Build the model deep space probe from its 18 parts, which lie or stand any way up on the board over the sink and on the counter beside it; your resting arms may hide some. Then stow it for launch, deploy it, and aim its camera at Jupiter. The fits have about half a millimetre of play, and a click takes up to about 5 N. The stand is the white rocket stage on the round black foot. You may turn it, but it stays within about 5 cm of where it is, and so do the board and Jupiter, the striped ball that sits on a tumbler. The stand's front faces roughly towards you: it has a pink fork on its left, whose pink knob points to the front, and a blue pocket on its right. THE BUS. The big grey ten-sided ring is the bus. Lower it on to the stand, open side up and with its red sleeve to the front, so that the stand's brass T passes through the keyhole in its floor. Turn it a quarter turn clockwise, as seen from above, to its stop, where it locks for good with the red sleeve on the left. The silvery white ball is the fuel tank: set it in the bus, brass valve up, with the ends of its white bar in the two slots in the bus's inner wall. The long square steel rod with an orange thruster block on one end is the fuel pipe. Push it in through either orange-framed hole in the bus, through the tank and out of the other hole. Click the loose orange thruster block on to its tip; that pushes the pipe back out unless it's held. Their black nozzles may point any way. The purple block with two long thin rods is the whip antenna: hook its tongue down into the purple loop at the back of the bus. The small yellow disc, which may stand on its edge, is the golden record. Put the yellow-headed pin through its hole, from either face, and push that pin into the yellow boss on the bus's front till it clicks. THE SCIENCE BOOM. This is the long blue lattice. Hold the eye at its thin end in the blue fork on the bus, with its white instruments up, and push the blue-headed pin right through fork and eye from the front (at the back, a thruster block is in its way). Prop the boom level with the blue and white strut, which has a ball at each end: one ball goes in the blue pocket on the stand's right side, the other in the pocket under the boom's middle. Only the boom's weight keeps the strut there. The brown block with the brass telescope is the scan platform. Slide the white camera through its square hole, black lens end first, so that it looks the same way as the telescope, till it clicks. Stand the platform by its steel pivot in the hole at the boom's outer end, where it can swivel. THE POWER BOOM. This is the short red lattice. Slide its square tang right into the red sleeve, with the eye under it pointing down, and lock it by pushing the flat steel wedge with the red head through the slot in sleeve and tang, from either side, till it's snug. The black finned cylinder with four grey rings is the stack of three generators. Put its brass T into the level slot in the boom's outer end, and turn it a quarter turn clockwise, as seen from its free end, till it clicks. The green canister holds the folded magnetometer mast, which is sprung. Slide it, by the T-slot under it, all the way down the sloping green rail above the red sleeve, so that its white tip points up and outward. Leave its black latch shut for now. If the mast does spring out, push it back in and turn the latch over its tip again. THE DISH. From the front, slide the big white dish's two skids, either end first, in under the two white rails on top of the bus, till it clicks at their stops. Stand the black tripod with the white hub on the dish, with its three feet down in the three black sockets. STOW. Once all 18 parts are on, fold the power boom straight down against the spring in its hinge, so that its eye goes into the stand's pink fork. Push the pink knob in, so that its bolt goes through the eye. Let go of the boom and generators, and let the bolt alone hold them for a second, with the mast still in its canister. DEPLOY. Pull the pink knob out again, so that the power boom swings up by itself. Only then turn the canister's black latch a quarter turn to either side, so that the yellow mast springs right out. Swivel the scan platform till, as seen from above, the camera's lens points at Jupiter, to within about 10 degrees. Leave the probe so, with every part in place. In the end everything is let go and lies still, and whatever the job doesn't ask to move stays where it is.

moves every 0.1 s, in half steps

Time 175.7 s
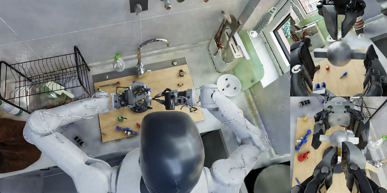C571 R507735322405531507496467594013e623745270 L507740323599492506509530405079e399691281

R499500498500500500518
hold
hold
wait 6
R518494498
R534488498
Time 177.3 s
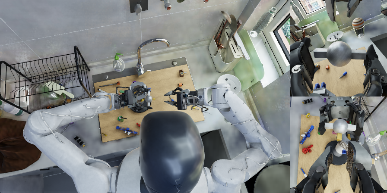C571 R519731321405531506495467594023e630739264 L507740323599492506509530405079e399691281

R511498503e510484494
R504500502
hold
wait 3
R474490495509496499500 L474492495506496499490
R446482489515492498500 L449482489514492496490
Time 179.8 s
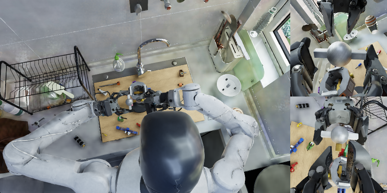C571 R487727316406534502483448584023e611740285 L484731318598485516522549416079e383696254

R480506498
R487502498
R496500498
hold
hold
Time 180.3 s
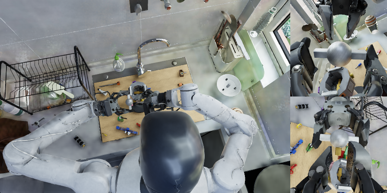C571 R485727316406534502483448583023e609740286 L484731318598485516522549416079e383696254

R499500498500500500476
R499500498500500500476
R499500498500500500488
hold
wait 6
R500500500500500500524
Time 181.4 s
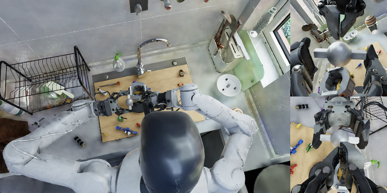C571 R485727316406534502483448584003e609740286 L484731318598485516522549416079e383696254

R500500500500500500524
R500500500500500500518
hold
hold
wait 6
R516494499
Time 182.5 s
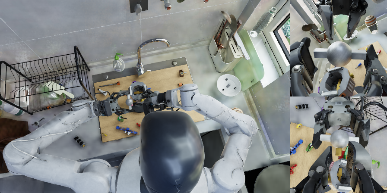C571 R485727316406534502483448584023e609740286 L484731318598485516522549416079e383696254

R532488499
R546484502
R549482503
R546482502
R543482502
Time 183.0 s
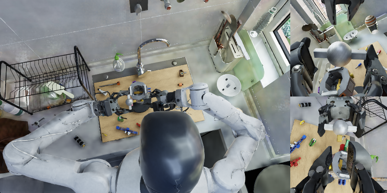C571 R495724315406534502483448584023e616737282 L484731318598485516522549416079e383696254

R527488502e525478487
R511494503e514484496
hold
hold
hold
R492490502490502495500 L494492499490502495490
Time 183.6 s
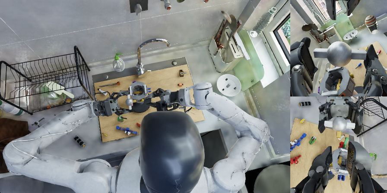C571 R497722316406535502483450585023e618734282 L484731318598485516521547415079e383696254

R483478503479502489500 L489482497478504490490
R473462510471504483500 L481470500469504484490
R467454511462506481500 L478462499463506478490
R462448511464506480500 L477462500460506478490
R461450510464506480500 L477464500461504479490
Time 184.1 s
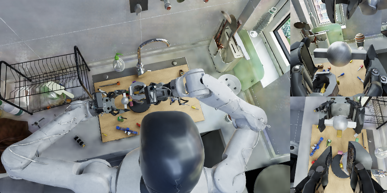C571 R491713317413548492482483597023e609720292 L480724317595475517521514403079e382697250

R466456509469506484500 L481468500468504482490
R472464508475504487500 L485472498474504485490
R484480505489502493500 L492486498488502491490
R492492502 L497494499
hold
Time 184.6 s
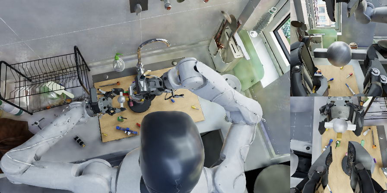C571 R486708318416553487484498599023e601711297 L477719316593469519520498402079e381700247

hold
hold
R486510499
R470520497
R463526493497498499500
R464524492
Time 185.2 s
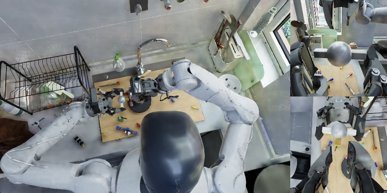C571 R481711317417554487484498599023e598712299 L477719316593469519520498402079e381700247

R472518493
R481514495
R483512496
R483512496
R489508497
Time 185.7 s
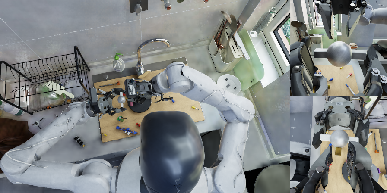C571 R476714316417554487483498599023e595713300 L477719316593469519520498402079e381700247

R497502499
R500500500
hold
R500500500500500500476
R500500500500500500476
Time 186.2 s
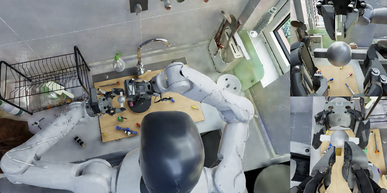C571 R476715316417554487483498599006e594713300 L477719316593469519520498402079e381700247

R500500500500500500488
hold
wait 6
R500500500500500500524
R500500500500500500524
R500500500500500500518
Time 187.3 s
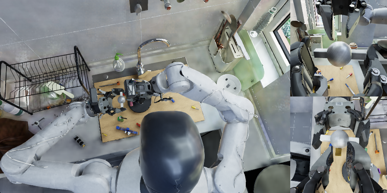C571 R476715316417554487483498599022e594713300 L477719316593469519520498402079e381700247

hold
hold
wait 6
R514490503
R528480504
R539470506
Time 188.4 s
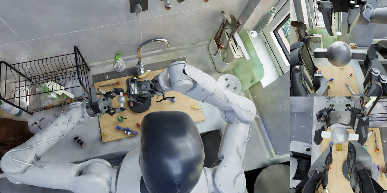C571 R479713317417554487483499599023e596712299 L477719316593469519520498402079e381700247

R542470507
R540470508
R537472507
R522482505
R509492504
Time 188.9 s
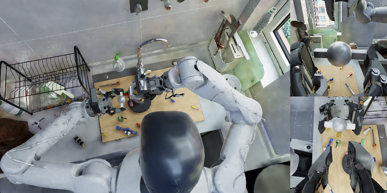C571 R487707318417554487484498599023e601710298 L477719316593469519520498402079e381700247

hold
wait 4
L501504506491498494490
L501508513483496484490
R501510509488506503500 L504516518475496478490
R502518515476510507500 L505522523467496473490
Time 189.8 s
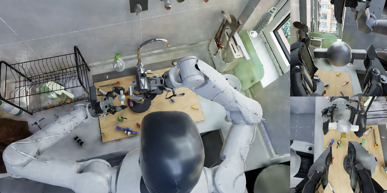C571 R487708319416552486485503599023e601712297 L478720319587459527521482404079e383697254

R505530527465514512500 L504524526466494472490
R506538532459518514500 L504524526466494472490
R506544536455520514500 L504522526465496470490
R505546535453520512500 L505522523466496467490
R506546536453520512500 L506522522466494467490e513536532
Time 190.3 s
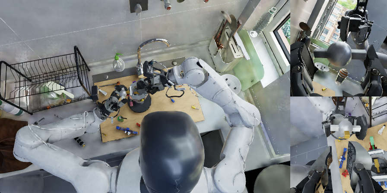C571 R488715326408535484498538592023e605723295 L478724327571448547516448416079e388699267

R505544535455520514500 L507522524465494470490e510538524
R506546536455520514500 L505518523467496469490
R505546535455520514500 L506518522469496470490
R504538530462516511500 L507516519474496476490
R505532523470512509500 L507512515478498480490
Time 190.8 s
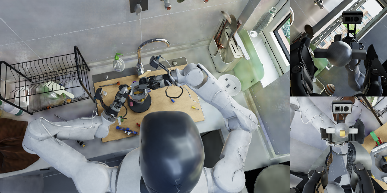C571 R489724334402518489505569572023e606733291 L479728333555447565504424435079e392705274

R501516513483508506500 L502504508488500488490e502514503
R500508504494504501500 L503502501e497510495
hold
hold
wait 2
R476506499
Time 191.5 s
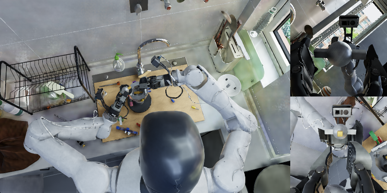C571 R489726335402516491506573568023e606735290 L479729333553447567501422437079e392707274

R453512496
R450514491497500499500
R461510491
R471508495
R472508496
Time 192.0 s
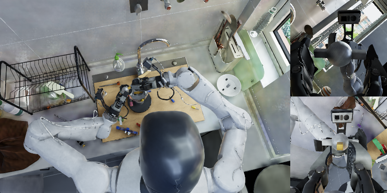C571 R480727334402516492506573568023e601736293 L479729333553447567501422437079e392707274

R483506499
R493504500
hold
hold
hold
hold
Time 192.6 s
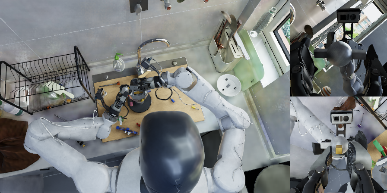C571 R478728334402516492506573568024e600736293 L479729333553447567501422437079e392707274

R499502498500500500476
R499500498500500500476
R500500500500500500488
R500502500500500500490
R500502500500500500490
R500502500500500500490
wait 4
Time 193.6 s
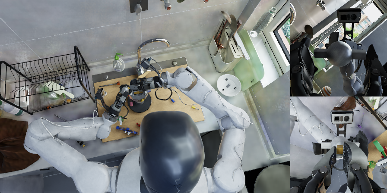C571 R478728334402516491506573568011e600736293 L479729333553448567501422437079e392707274

L502498499500500500514
L500498500500500500510
L500500500500500500508
hold
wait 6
L488512484
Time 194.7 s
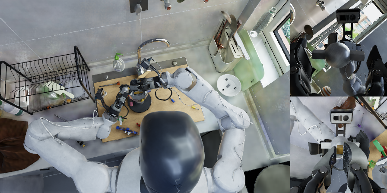C571 R478728334402516491506573568011e600736293 L479729332553447566501422437088e392707274

L474524469
L465536463
L465538458
L478526476
L491512494
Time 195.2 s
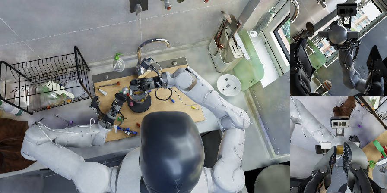C571 R478728334402516491506573568011e600736293 L473735325553447566501422437088e388710268

hold
hold
L494502478506496510500
L486504455513494520500
L477508432516494530500
L473508418521492538500
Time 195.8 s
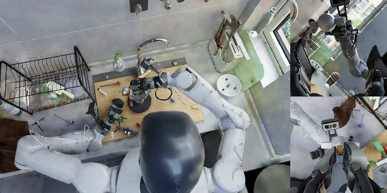C571 R478728334402516491506573568011e600736293 L470737314561451562517431429088e384709256

L473506430518490533500e471486391
L475504445515490524500e480496388
L481502446516494526500
L476504446516492526500
L474502443518488529500e536536304
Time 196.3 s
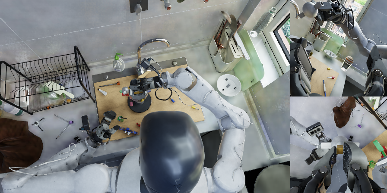C571 R478728334402516491506573568011e600736293 L465739297570459559537450421088e381709224

L477506439520488532500e559532299
L475504464521480527500
L485510483520478528500
L497520511516474526500e540534443
L502524534515470521500e534556460
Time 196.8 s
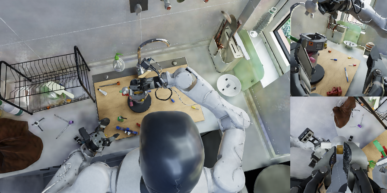C571 R478728334402516491506573568011e600736293 L461744292569468564559474424088e391715194

L508522559517466516500
L515526570516466514500
L520532582517464516500
L521536591518462517500
L532536593514472510500
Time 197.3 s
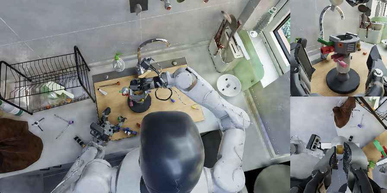C571 R478728334402516491506573568011e600736293 L464754313548467581586498448088e398739198

L542534591509484504500e556618552
L538526573504494500500
L530520557
L516510530
L506502510
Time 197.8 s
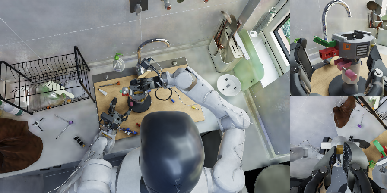C571 R478728334402516491506573568011e600736293 L471759327544465583588500453088e406757208

hold
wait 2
R505508504504504488490
R509516506507508477490
R510522505511512465490
R512530509514514458490
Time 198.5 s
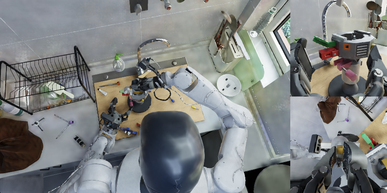C571 R480733336406535500525567570011e601730294 L471759327545465583588500452088e406757208

R514528508515514456490
R515530509514514454490
R511528507517512455490
R509530506517514455490
R510530505516514453490
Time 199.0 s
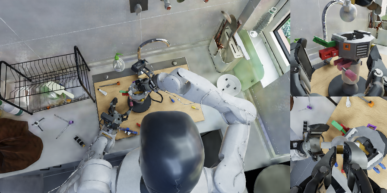C571 R485741339431569519559540570011e597716298 L471760327545465583588500452088e406757208

R511530507516512453490
R510528508515512456490
R511528510515514456490
R508524509512512462490
R505518509512508469490
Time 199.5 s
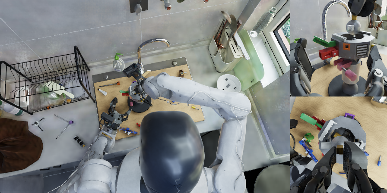C571 R489748342463587534577507564011e587702301 L471760327545465583588500452088e406757208

R503510505506504482490
R500504500501500494490
hold
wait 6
R496510498500496500490
R493518497499494498490
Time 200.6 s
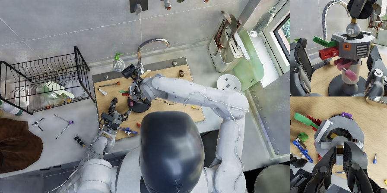C571 R488750342468588535576502564011e584700302 L471760327545465583588500452088e406757208

R496520498499494498490
R497516499
R499514498
R499512498
R502512499
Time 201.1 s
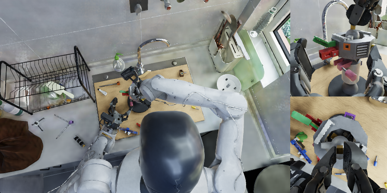C571 R488754342467588535575502566011e583702302 L471760327545465583588500452088e406757208

R502512499
R502510499e499494498
R502506499e499492498
hold
hold
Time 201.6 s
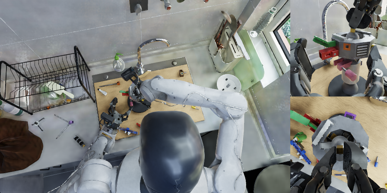C571 R488755342467588535575502566011e583702302 L471760327545465583588500452088e406757208

hold
R502506499
R502510499
R502512499
R501512497
R501510497
R502510499
